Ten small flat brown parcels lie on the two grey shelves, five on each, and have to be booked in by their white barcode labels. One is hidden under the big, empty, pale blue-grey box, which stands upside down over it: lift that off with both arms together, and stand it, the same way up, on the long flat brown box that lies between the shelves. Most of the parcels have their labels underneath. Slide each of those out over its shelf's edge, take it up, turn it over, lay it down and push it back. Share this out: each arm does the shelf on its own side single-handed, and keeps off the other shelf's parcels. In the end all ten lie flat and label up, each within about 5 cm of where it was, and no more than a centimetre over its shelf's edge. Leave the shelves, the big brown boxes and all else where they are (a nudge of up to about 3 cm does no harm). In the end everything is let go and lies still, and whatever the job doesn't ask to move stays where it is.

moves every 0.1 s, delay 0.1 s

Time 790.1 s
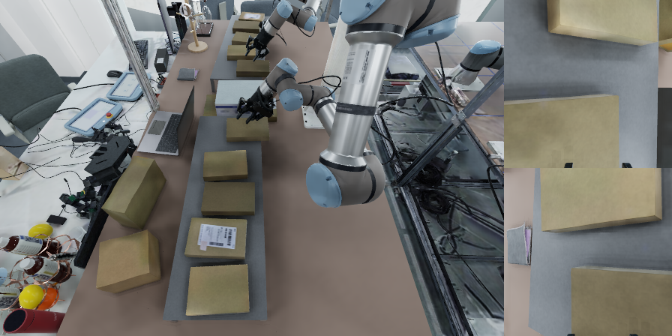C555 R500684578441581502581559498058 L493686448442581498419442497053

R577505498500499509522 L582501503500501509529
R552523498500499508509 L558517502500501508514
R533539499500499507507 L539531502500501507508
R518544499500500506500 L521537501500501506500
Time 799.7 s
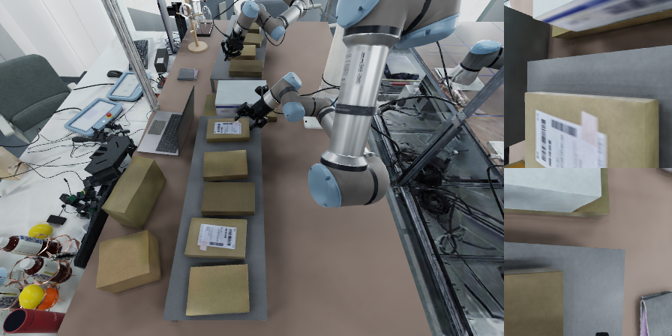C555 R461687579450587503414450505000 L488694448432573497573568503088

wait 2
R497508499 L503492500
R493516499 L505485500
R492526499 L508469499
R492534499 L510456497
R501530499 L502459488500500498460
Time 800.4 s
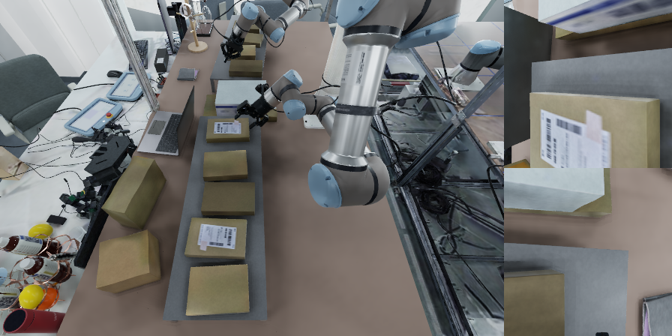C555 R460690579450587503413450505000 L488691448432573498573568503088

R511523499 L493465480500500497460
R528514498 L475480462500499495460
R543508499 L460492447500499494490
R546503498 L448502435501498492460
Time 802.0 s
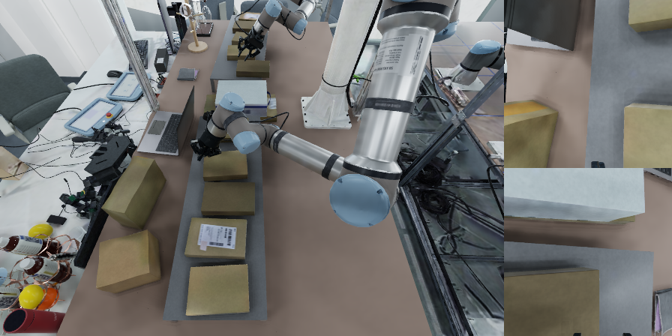C555 R488683577445583503417445504040 L446689394450586496586551507001

R601493496500500511540 L495501494
R588499496500500510537 L497500497
R574506497500500509523 L498500499
R550523498500500508510
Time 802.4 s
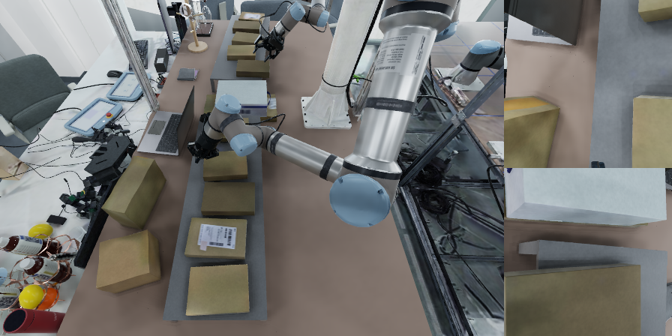C555 R512683576438578503422438504079 L444689392450587496586550508001

R531540499500500507507
R516544500500500506500
R506545500500500505500
R502533501500500503500
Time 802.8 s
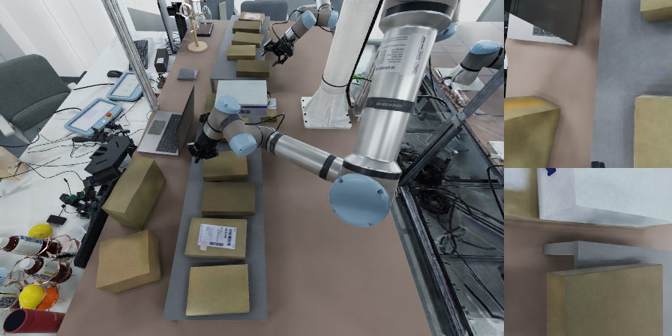C555 R521690575433575503426433504088 L444689392450587496586550508001

R500522501
R500512501
R500506501
R499503500
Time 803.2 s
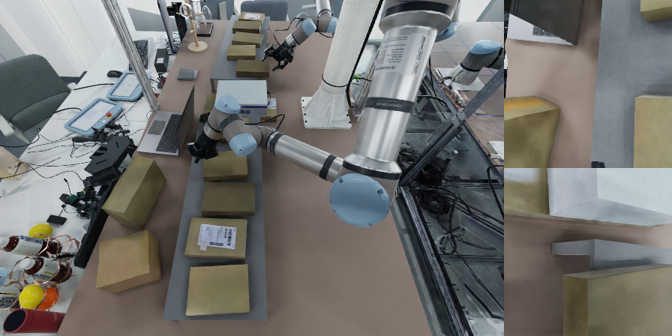C555 R522696575432573503427432504088 L444689392450587496586550508001

hold
hold
hold
hold
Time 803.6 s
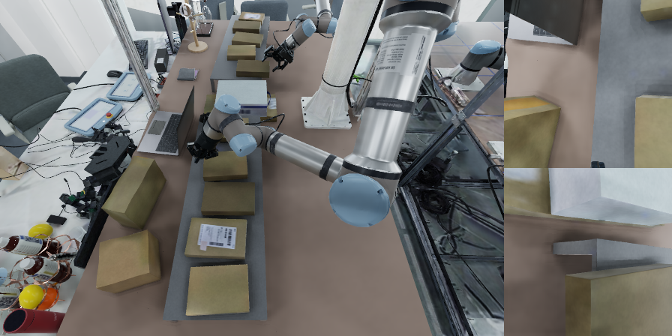C555 R522697575432573503427432504088 L444689392450587496586550508001

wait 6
R499504501501500504500 L497507499500501500500
R498508501501499508500 L494514499
R490514501501499513500 L493525499
R483518501501499517500 L492532501500502500500
R479518502501499517500 L500529501
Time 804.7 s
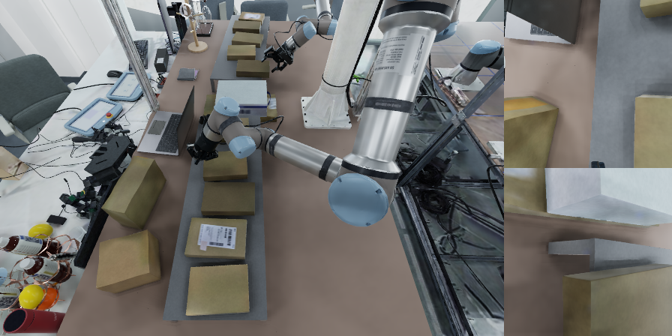C555 R520698575428569504431428504088 L443692392450587496586550507001

R478515501501500515500 L509522502
R484511501500500511500 L524514503
R490507500500500507500 L538508503
R494504500500500504500 L550504504
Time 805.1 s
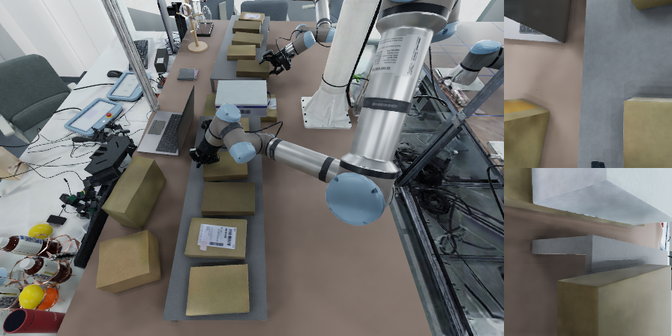C555 R515702576420559504441420503088 L445698392450587496587550506001

R497502500 L559501505
L564500505
L567500505
L559499504
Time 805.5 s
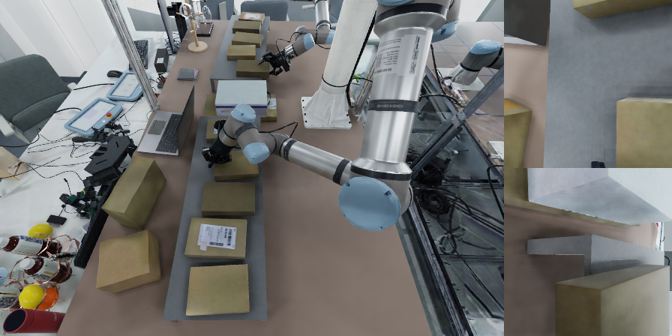C555 R514702576418557504443418503088 L458699393450587497587550506001

L551499503
L533490502
L518481501
L507466501500500501540
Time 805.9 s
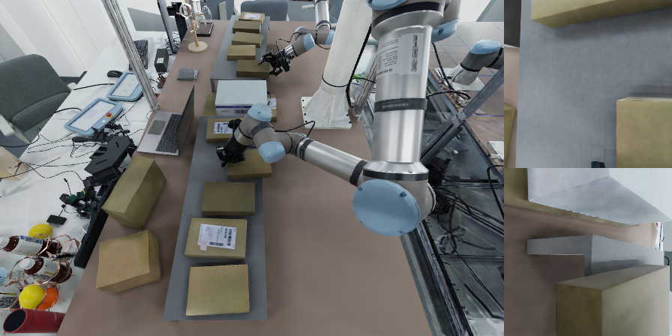C555 R514702576418557504443418503088 L471698394450587497587550506001

L501454500500500501540
L515456501500500503540
L531463501499500505540
L558474503499500507540
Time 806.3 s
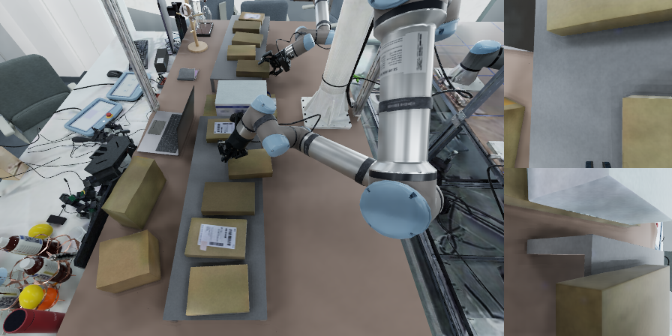C555 R514702576418557504443418503088 L473689395450586497586551506019

L581483505499500510540
L597489507499500511540
L606490508500500513540
L600494508500500512540
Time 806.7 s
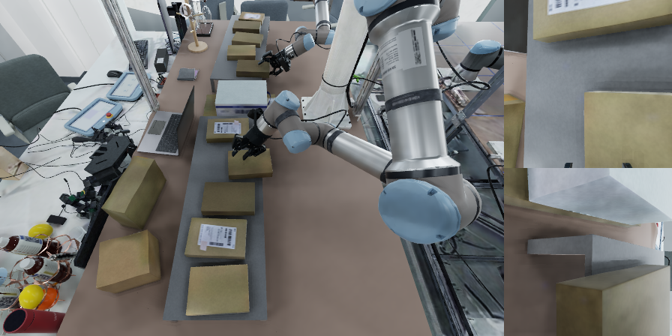C555 R514702576418557504443418503088 L490685395444582495582557505054

L590498508500501512529
L565515506500501510514
L544531505500501509508
L524539503500501507500
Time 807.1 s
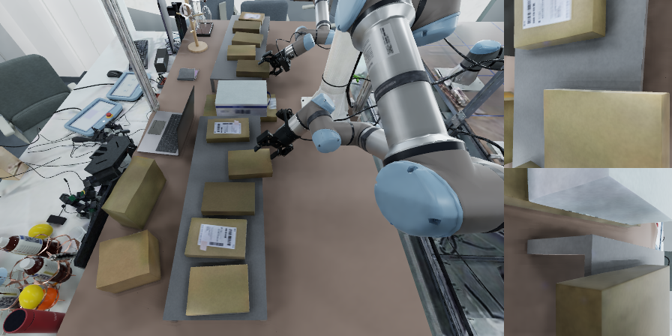C555 R514702576418557504443418503088 L512686397436577495577564505086

L511543501500500505500
L505534500500500503500
L502523501
L500513501
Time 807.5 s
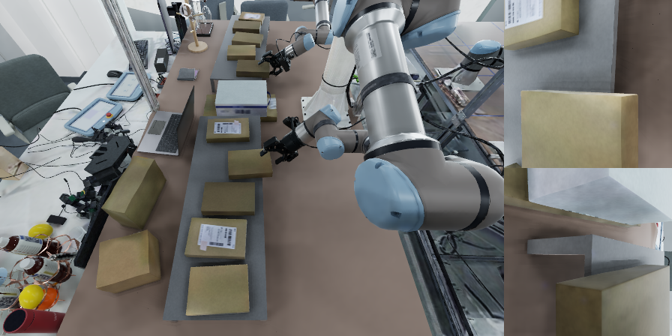C555 R514702576418557504443418503088 L516695397433574495574568505088

L500507501
L500503501
hold
hold
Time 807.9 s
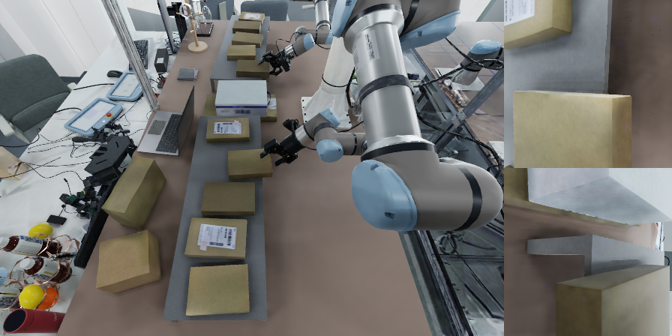C555 R514702576418557504443418503088 L516698397432573495573568505088

hold
hold
hold
R504497499500500500460 L498503501500500504500
R508493499500501500460 L496507502499500508500
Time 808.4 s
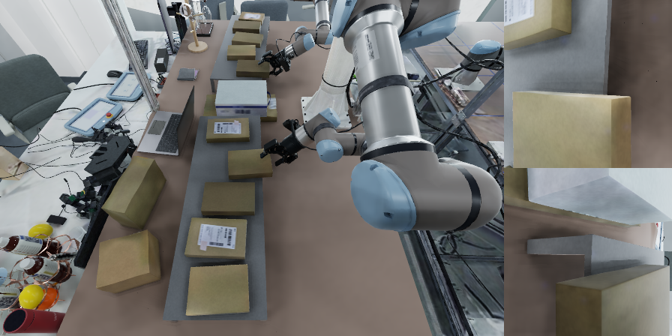C555 R514702576418557504443418503088 L516698397432573495573568505088

R508479499500501500460 L488514502499500513500
R507466499 L481519501498499517500
R501452499500500500460 L478519500498499517500
R496442500500500500460 L477517500499500516500
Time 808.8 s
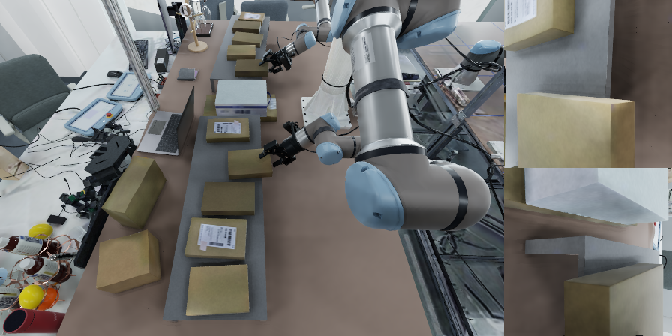C555 R516698576418557504443418503057 L514700398426567495567574505088

R489435500500500499460 L486508500499500511460
R481430501500500499460 L495499500499500507460
R482432501498501500460 L500482500500500504460
R485434501496502500460 L501467500
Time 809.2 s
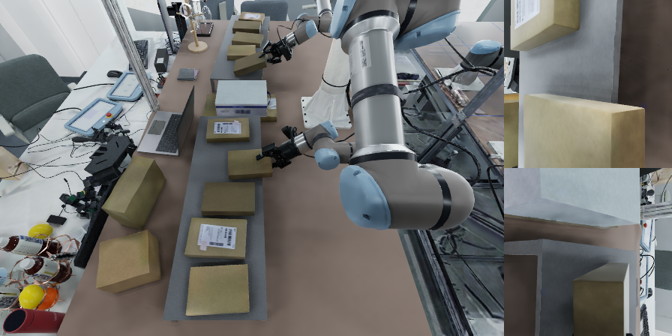C555 R513683576418557504443418503041 L510703398419559494558581504083

R491439501482513501461 L497451499500500501460
R495442501467523502464 L493441498500500501460
R498450500451534502464 L486435498499500500460
R499457500440542503464 L481430497499500500460
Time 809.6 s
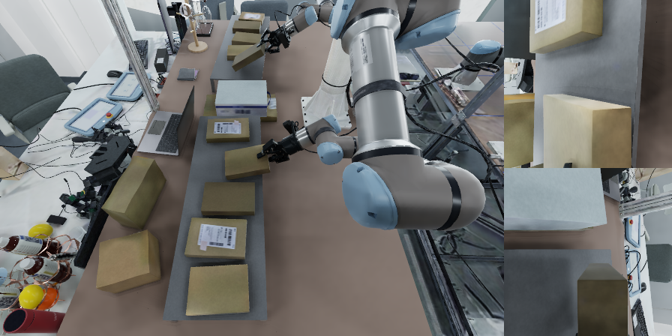C555 R511669576418557504444419518036 L510693398418557494557582505045

R499469500432547503490 L483433497503497500460
R500480500428550503490 L488437497507495501463
R500488500426551504490 L493440498523483502466
R500494500425553504490 L496442498538473503468
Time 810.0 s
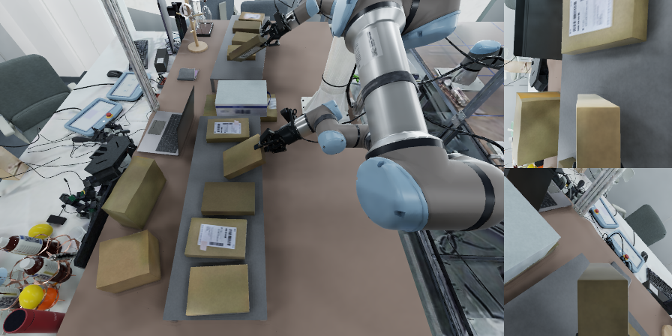C555 R510660576418557504464443573036 L506677398418557494557582508033

R500496500423554504490 L498451498552463504468
R500497500422555504490 L499460498562456505468
R500498500420556504490 L500473498568452505490
R500498501418557504490 L500483498571450506490
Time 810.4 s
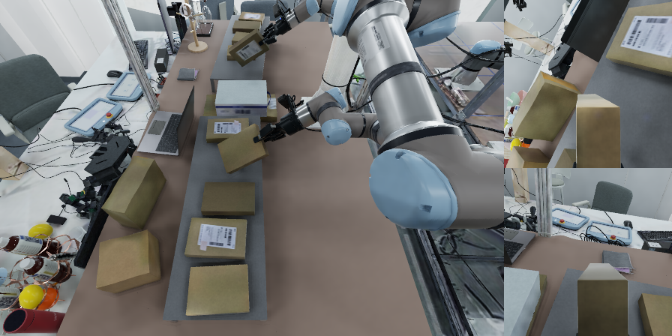C555 R510659576418557504501494600036 L505665398418557494546572552033

R500501501416558504490 L500491498572449506490
R500504501415559504490 L500495498574448506490
R500514500415559504490 L500497498575447506490
R500523500415559504490 L500498498576447506490
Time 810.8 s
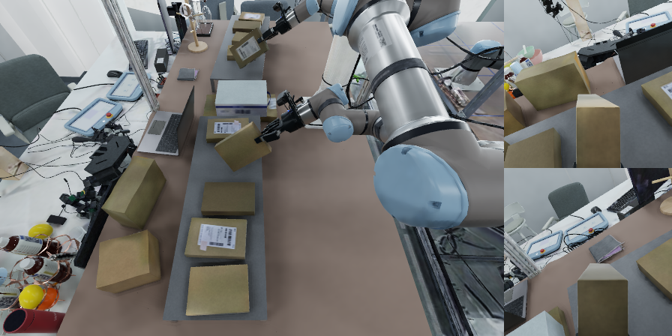C555 R511659576418557504538548579036 L505662398418557494513529595033

R500526500426552503490 L500498498577446506490
R500527500437544503490 L501498498578445506490
R500522500453533502490 L501502498579444506490
R500516500469521501490 L501506499580444506490
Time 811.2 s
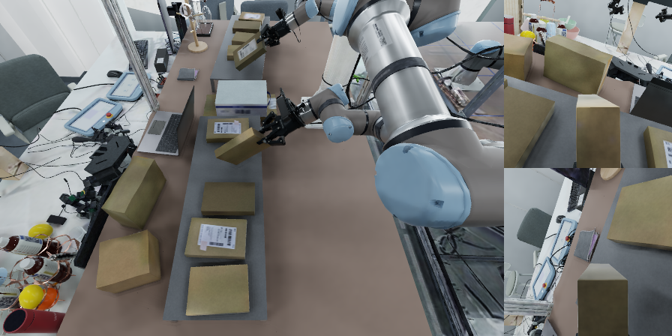C555 R510664577418557504557579522036 L506662397418557494473472592033

R501510500483512501490 L501516499580444506490
R501505500492506500490 L500526499579445506490
R501503500496503500490 L500528499568452506490
L500528500558460505490
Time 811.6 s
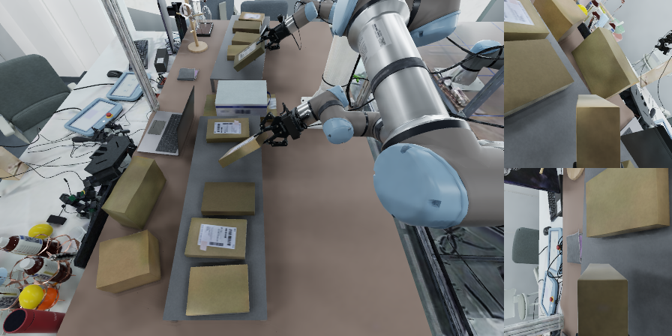C555 R510667577418557504557582498036 L506664397418558494447429547033

L500522500541471503490
L500515500526482502490
L500508500514490501490
L500504499507495501490
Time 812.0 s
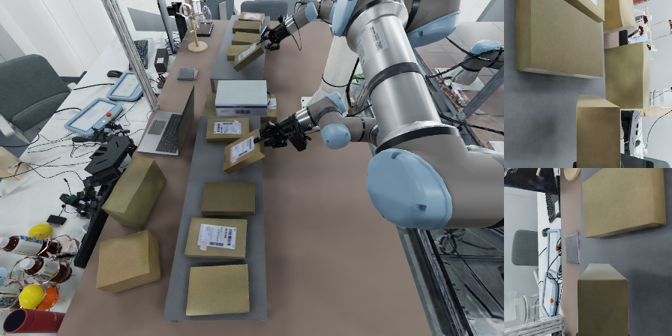C555 R511667577418557504557582496036 L506669397418557494443418501033

L500502499503498500490
hold
hold
hold
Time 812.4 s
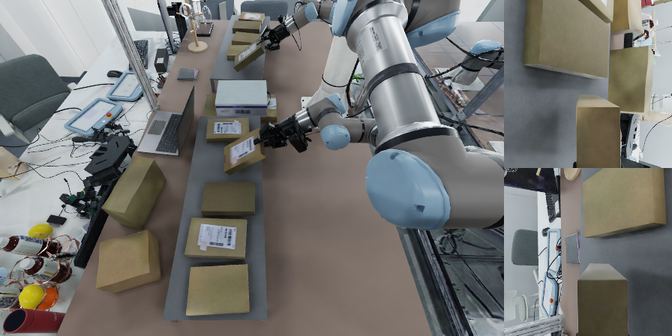C555 R511667577418557504557582497036 L506670397418557494443418495033

hold
hold
hold
R499507500 L500507499499499500490
R499514499 L500514499
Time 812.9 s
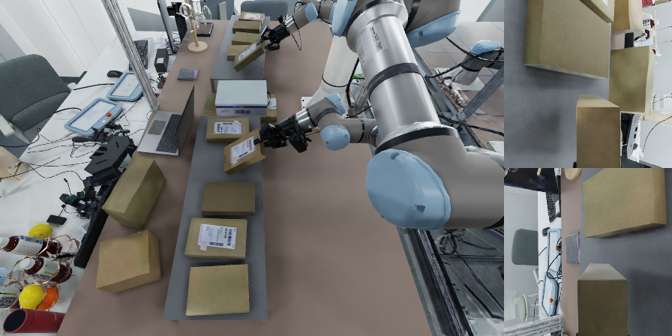C555 R511667577418557504557582497036 L506670397418558494443418496033

R500524499501501500514 L501524499498498500514
R500531500501501500507 L503532500498497500508
R506540500501501500511 L509542501498497500513
R512546499501501500511 L515549502499498500513
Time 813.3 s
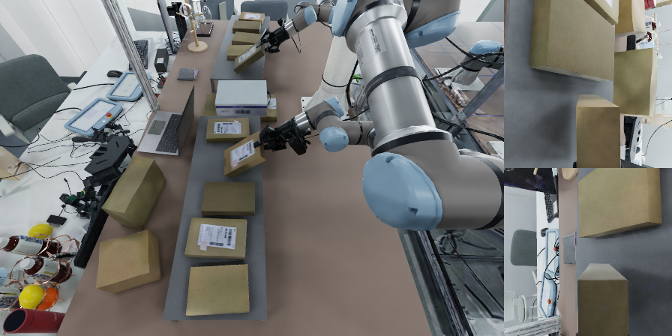C555 R510672577418557505557582497037 L506675396419558492443418496033

R517553499500501500516 L517556503500499500522
R519558499500500500509 L517560503500500500511
R516561499500500500517 L513561503500500500536
R513562500500500500516 L509560502500500500534
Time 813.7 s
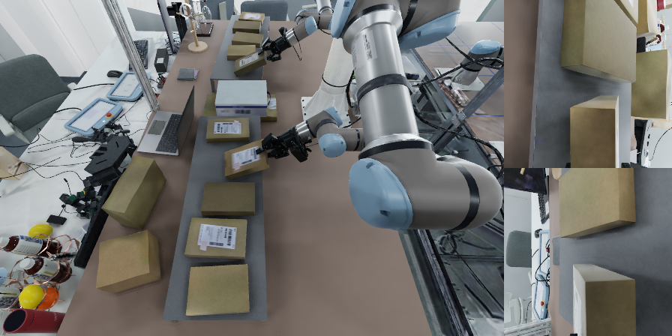C555 R514684576418557506557582497050 L509688396419557491443418496048

R506557500500500500535 L503550502500500500538
R501552500500500500534 L499540502501500499534
R503537500500500497526 L508522503502501494524
R507524500499500494524 L517507505503502489510
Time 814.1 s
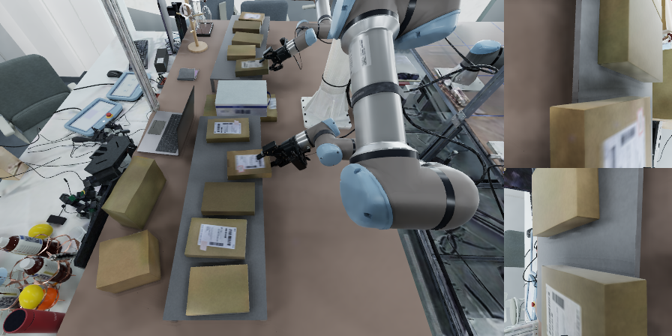C555 R516697576418557506557582497069 L510700397419558490442418496082

R516506500499499489512 L520488505504502485500
R524492500498499485500 L520473504504502482500
R520478501498499483500 L510471503503502484500
R513469501499499483500 L498472502502501487500
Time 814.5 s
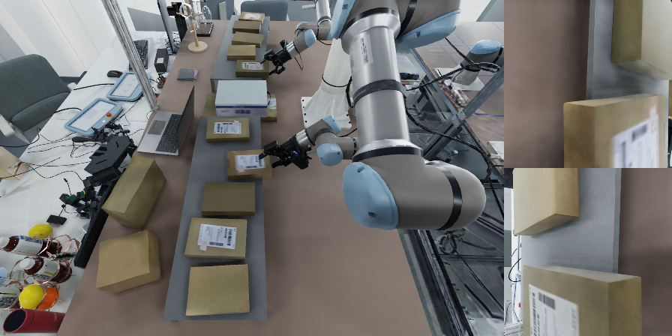C555 R519700576423563504563577497087 L514699397426566493434425495088

R499473502499499487500 L484480501501501492500
R487479502500500491500 L473487500501501495500
R472488503500500495500 L458493498
R460493503 L446496498
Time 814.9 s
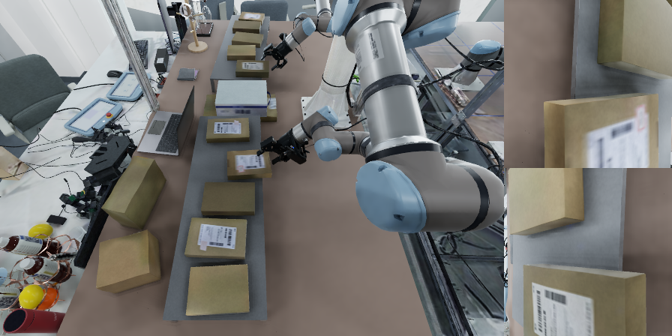C555 R520694576431572503572570497087 L512694397431573494428431495088

R447497503 L437499497
R438499504 L431499496
R440500503 L436499497
R446500503 L443499497
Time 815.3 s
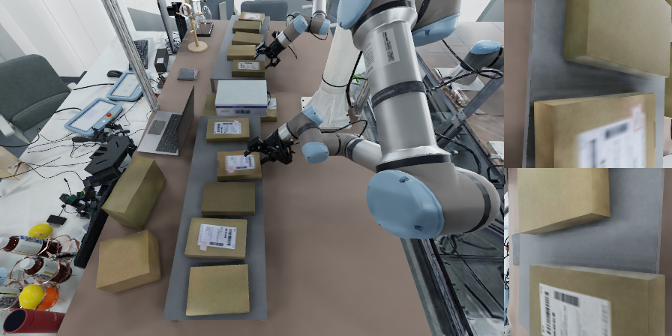C555 R508693577432573504573568496087 L498694396432573495427432495088

R461500502 L460499499
R475500502 L474499500
R486500501 L486499500
R493500501 L493500501
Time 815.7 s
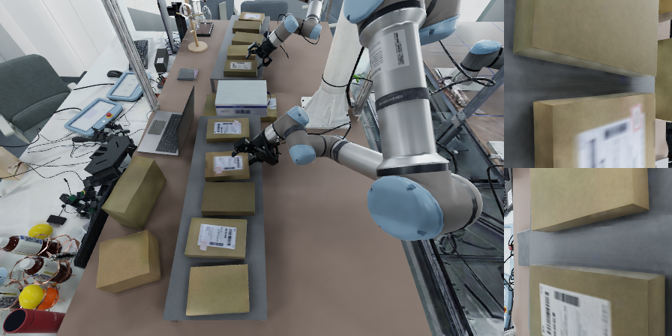C555 R498693577432573504573568497087 L487693395432573495427432495088

R497500501 L497500501
hold
hold
hold
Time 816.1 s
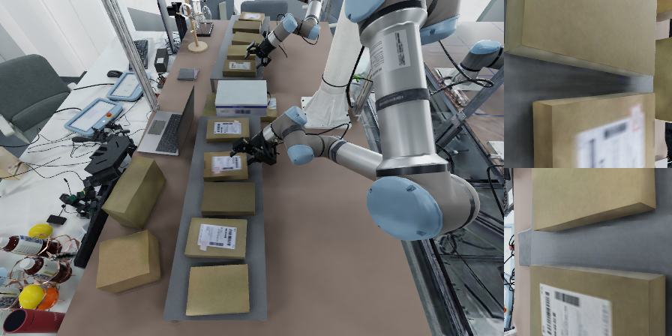C555 R497693577432573504573568496087 L486693395432573495427432495088

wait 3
R502491500 L502492500
R504483500 L504485500
R507466501 L507469500
R509452502 L509455498
R499456512500499498460 L502457490500500499460
R488465522500499496460 L494462483500501497460
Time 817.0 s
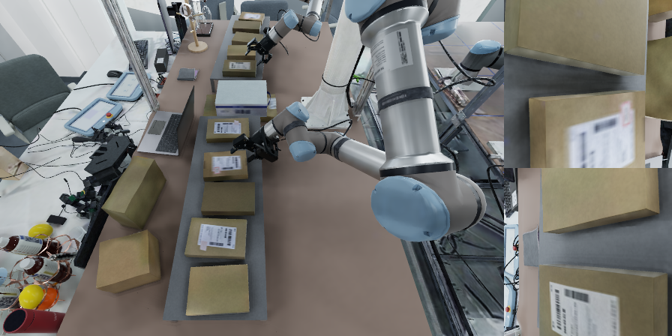C555 R498686577432573504573568496087 L487687396432573495427432495088

R468482540500499494460 L475478468500502495460
R451496555500499492490 L460492455500503493490
R437506566499498491460 L445503443500504491460
R429514575499498490460 L435510435500504490460
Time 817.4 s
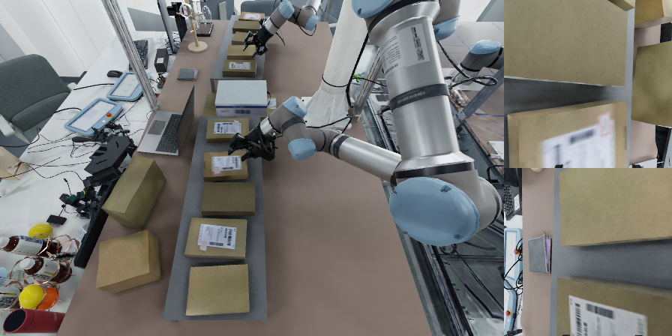C555 R492681585435576503576565497054 L482681389435576496425435495056

R424517579499498489460 L429513430500505489460
R422518582499498489460 L426514427500505488460
R422517581499498489464 L428514428501505489460
R424516579499498489478 L430513430501505489471
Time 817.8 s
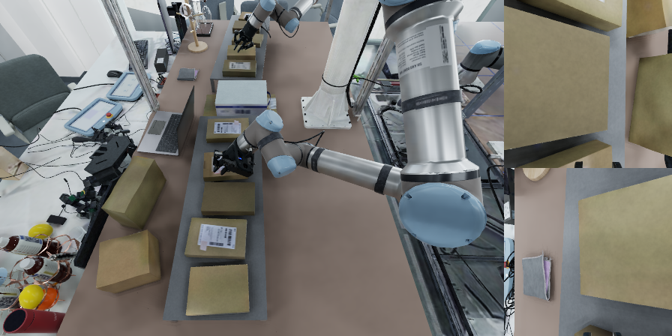C555 R474685604442582502581558498016 L466685374442581498419442498022

R436513566500498491491 L442510442501504491486
R449510553500498493493 L454508454501503493492
R466506535500499496500 L470505469500502495500
R479504521 L482503481500501497500
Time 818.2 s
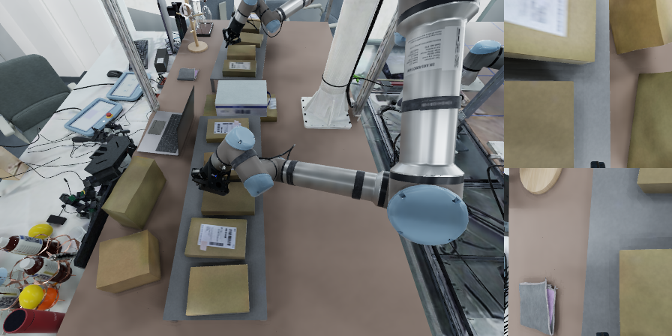C555 R458689620449586501586551499000 L452688359448586500414448501001

R489502511 L490501490
R494501505 L495500495
R497500502 L498500497
L499500498
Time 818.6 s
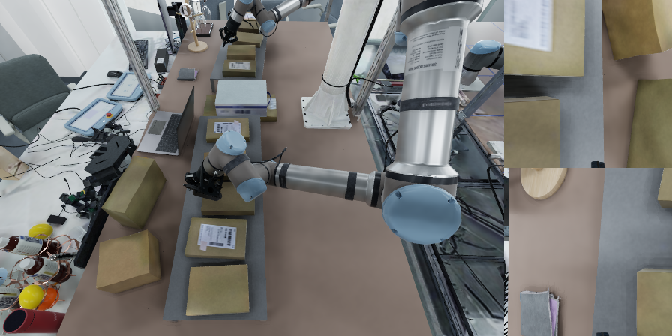C555 R455689624450587501587550499000 L448688356450587501413450501001

hold
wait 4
R498507499 L498505501
R495514499 L496511502
R494524499 L494521502500501500500
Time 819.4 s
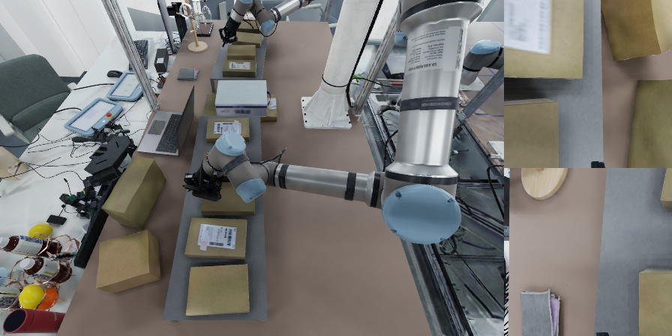C555 R454689624450586501586550499000 L448688355450587501413450501001

R495533499 L493529504
R503529499 L498528503
R511523499 L503525503
R526515499 L513517502
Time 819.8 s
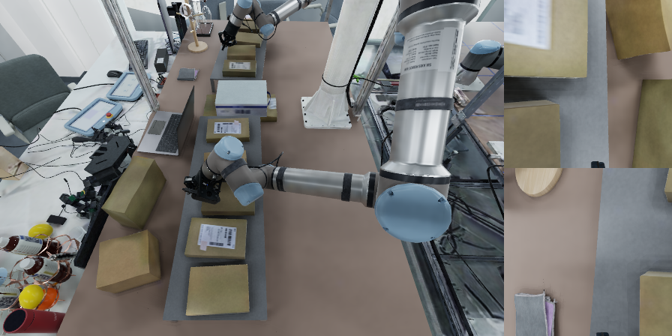C555 R453695624450586501586550499000 L447694356450587501413450502001

R539510500 L522511501
R551505499 L535507500
R559502499 L545503500
R565501499 L552501501
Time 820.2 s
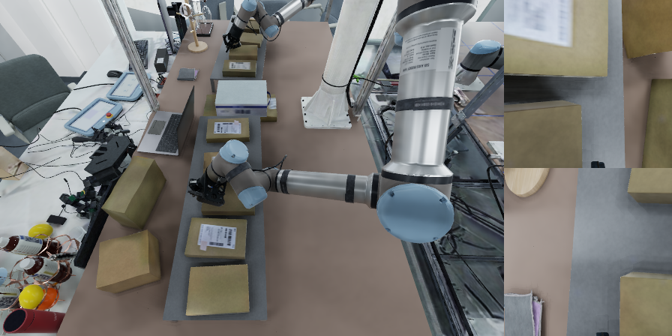C555 R461698624450586501586550499000 L451697356450587501413450502001

R568501499 L556500500
R560500499 L550500500
R552500499 L543500500
R534493499 L528492501
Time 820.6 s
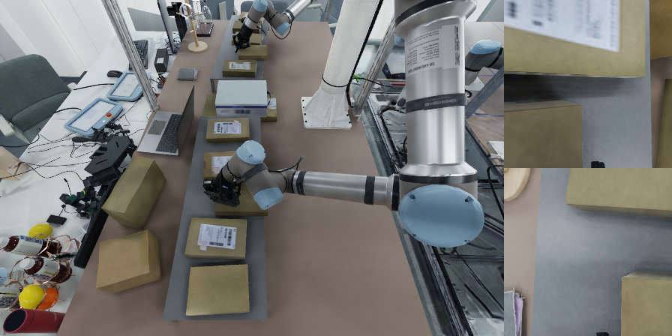C555 R476699624450586501586550499000 L463697355450587501413450502000

R519486499 L515484501
R507471500 L505469502
R500458500 L499456501
R507457501500500501540 L509456500500500502540
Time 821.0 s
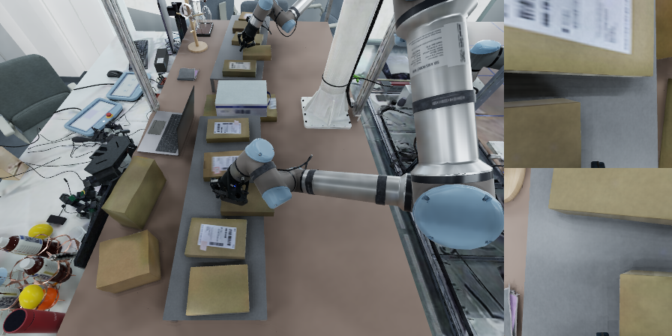C555 R482695624450586501586550499000 L468694356450587501413450502000

R517461501500500502540 L521461500500500503540
R541472500500500505540 L547472499500500506540
R561481500500500507540 L568482499500500508540
R580489499500500509540 L586488499501500510540
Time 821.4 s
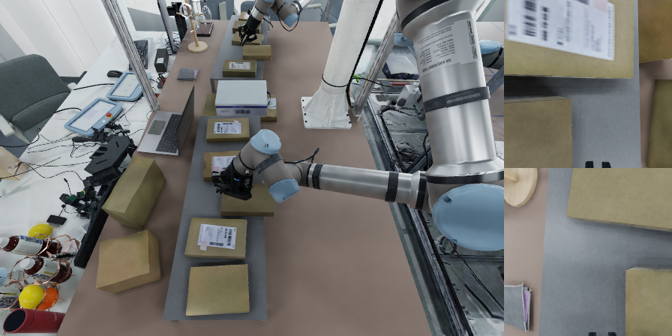C555 R486686624448585501585552499021 L473685355448585501415448502019

R591492499500500510540 L597491499501501511540
R596493499500500511540 L601492499501501511540
R597493499500500511540 L602492499501501511540
R584498498499500511536 L588497499501500510540
